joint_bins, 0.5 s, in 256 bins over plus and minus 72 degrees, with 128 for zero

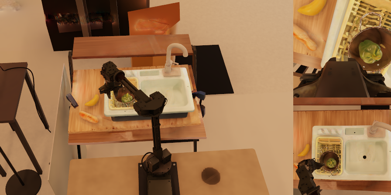R joints 33 8 -3 -1 84 14, 286 177 117, -1 -1 -100, 32 -95 1, 20. Camera -623 79 1166, 64 -3 -76, -5 -100 0

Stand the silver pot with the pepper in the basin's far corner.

125 132 130 128 123 127 89
